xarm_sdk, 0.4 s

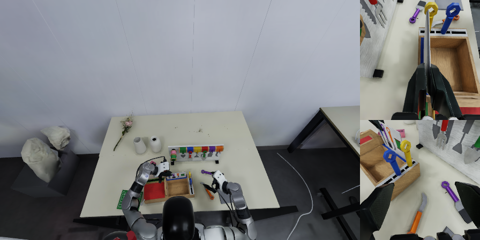R 284 -168 138, 56 68 -48, 76 -65 -5, 82. L 327 49 131, 5 -76 -64, -100 -8 1, 4. Camera -54 -19 1076, 65 0 -76, -4 -100 -3
right.set_servo_cartesian([284.4, -167.6, 137.5, -173.7, -61.4, 43.6])
right.set_gripper_position(850)
left.set_servo_cartesian([326.9, 49.3, 131.2, 178.7, -50.0, -84.7])
left.set_gripper_position(41)

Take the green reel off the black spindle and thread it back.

right.set_servo_cartesian([298.3, -138.6, 152.9, -191.1, -64.9, 56.4])
right.set_gripper_position(601)
left.set_servo_cartesian([328.5, 61.6, 180.7, 179.2, -50.0, -82.3])
left.set_gripper_position(0)
